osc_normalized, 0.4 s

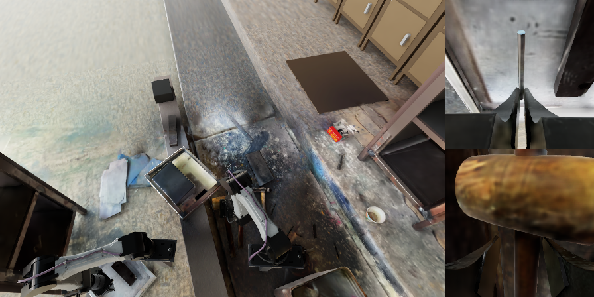R 266 -42 89, 50 40 -77, 25 -92 -31, 52. L -128 494 53, 4 3 -100, 82 -58 1, 5. Camera -157 -48 1362, 56 2 -83, 5 -100 0

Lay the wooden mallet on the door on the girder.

[0.002, -0.001, -0.002, -0.002, 0.004, 0.002, -0.14, 0.000, 0.000, 0.000, -0.001, 0.000, 0.004, 1.00]
